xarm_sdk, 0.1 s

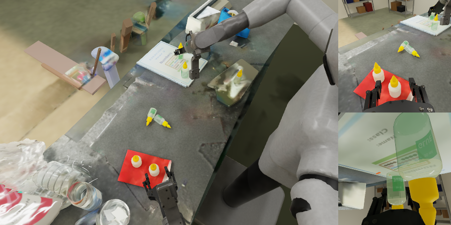R 595 -262 73, 56 -38 -73, 58 82 2, 36. L 328 304 131, 77 -56 -31, -59 -81 0, 56. Camera 201 427 761, 30 -44 -84, -83 -56 0
right.set_servo_cartesian([595.0, -262.3, 73.4, 178.7, 42.8, 143.8])
right.set_gripper_position(418)
left.set_servo_cartesian([328.5, 304.5, 130.7, 179.9, -72.2, -36.2])
left.set_gripper_position(658)

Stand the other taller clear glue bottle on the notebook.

right.set_servo_cartesian([593.4, -265.8, 59.7, 178.6, 43.3, 143.8])
right.set_gripper_position(237)
left.set_servo_cartesian([328.2, 304.2, 130.4, 179.8, -72.2, -36.2])
left.set_gripper_position(664)
